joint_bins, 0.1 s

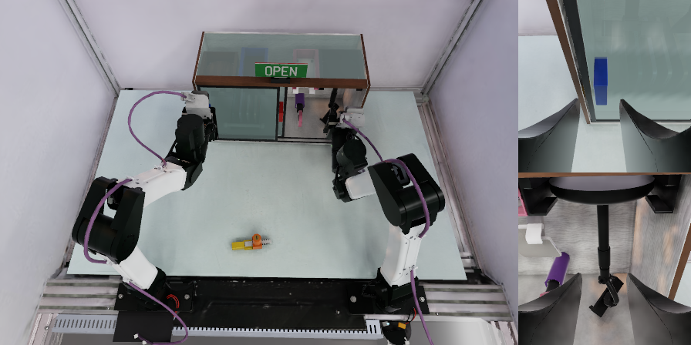R joints 19 112 44 83 21 -5, 490 -200 193, 97 -4 25, -4 -100 -1, 40. L joints -21 95 51 33 -19 -3, 473 186 183, 99 -2 -17, -2 -100 0, 36. Camera -169 6 955, 51 2 -86, 2 -100 -2

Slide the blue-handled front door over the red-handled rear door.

128 128 128 128 128 128 117 128 131 131 128 128 128 106
